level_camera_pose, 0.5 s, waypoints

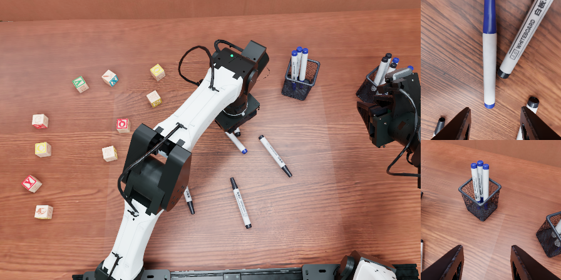R 310 664 319, -30 59 75, 93 1 37, 36. L 38 809 341, 5 100 -5, 79 -1 61, 36. Camera 896, -3 94 35, 100 3 0
R577666330470559575593501537036 L509702335505600495579499561036

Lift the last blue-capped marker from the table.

L505708337500600499580501560037
